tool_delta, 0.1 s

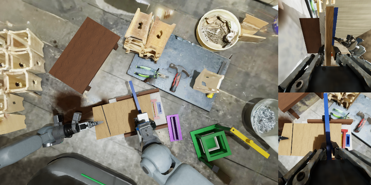R 12 811 -41, -14 90 42, 95 0 31, 14. L -194 879 -73, 97 -3 23, -3 -100 0, 22. Camera 1003, 0 100 9, 100 0 0

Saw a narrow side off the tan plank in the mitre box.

R488500497500500500486 L500500500500500500501
